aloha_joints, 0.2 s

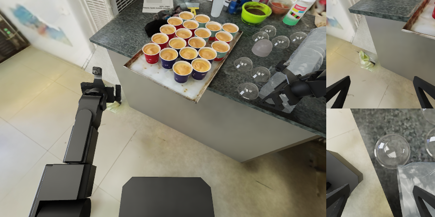R joints -14 42 3 -82 -47 42 73, 536 -382 81, 33 26 -91, 62 -79 0, 99. L joints 6 -9 1 87 1 0 -35, 611 276 35, 85 9 -52, 2 -99 -14, 99. Torso joints 20. Base. Camera 219 25 535, 49 0 -87, 1 -100 0
[0.104, -0.156, 0.009, 1.521, 0.018, -0.004, -0.604, 0.99, -0.245, 0.741, 0.050, -1.423, -0.821, 0.725, 1.269, 0.99, 0.020, 0.000, 0.000, 0.000]

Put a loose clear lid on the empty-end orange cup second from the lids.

[0.104, -0.156, 0.009, 1.521, 0.018, -0.004, -0.604, 0.99, -0.245, 0.741, 0.050, -1.423, -0.821, 0.725, 1.269, 0.99, 0.020, 0.010, -0.002, 0.009]
